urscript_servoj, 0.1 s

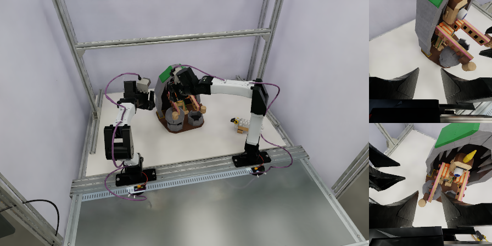R joints 59 94 87 -26 25 14, 297 56 261, 76 44 -48, 50 -86 1, 60. L joints -8 60 50 -19 24 10, 317 199 216, 74 -50 -45, -55 -84 3, 60. Camera -687 178 999, 72 -13 -69, -18 -98 0
servoj([1.0217, 1.6400, 1.5200, -0.4476, 0.4363, 0.2412]) # right
rq_move(74) # right
servoj([-0.1464, 1.0455, 0.8813, -0.3311, 0.4151, 0.1724]) # left
rq_move(73) # left

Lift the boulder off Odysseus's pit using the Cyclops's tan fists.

servoj([0.9820, 1.4892, 1.4473, -0.6099, 0.3343, 0.2329]) # right
rq_move(72) # right
servoj([-0.3131, 1.0438, 0.9556, -0.4616, 0.1674, 0.0507]) # left
rq_move(71) # left
